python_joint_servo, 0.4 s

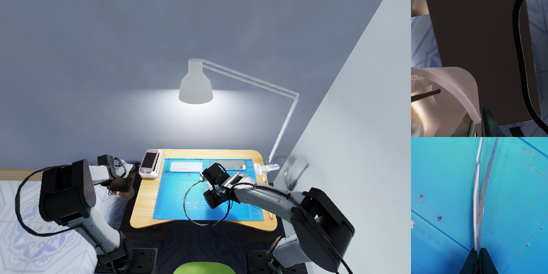R joints 45 86 48 -32 -2 11, 219 -41 47, 22 27 -94, 58 -81 -10, 3. L joints 23 104 45 -16 9 31, 307 368 -41, 30 -5 -95, -16 -99 1, 7. Camera -82 -26 795, 65 2 -76, 2 -100 -1
right.servo_j([0.792, 1.503, 0.844, -0.557, -0.038, 0.191])
right.gripper.move(0.003)
left.servo_j([0.395, 1.807, 0.778, -0.283, 0.163, 0.534])
left.gripper.move(0.007)

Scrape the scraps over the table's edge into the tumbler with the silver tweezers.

right.servo_j([0.775, 1.572, 0.903, -0.584, -0.104, -0.131])
right.gripper.move(0.000)
left.servo_j([0.359, 1.307, 0.907, -0.881, 0.102, 0.532])
left.gripper.move(0.001)
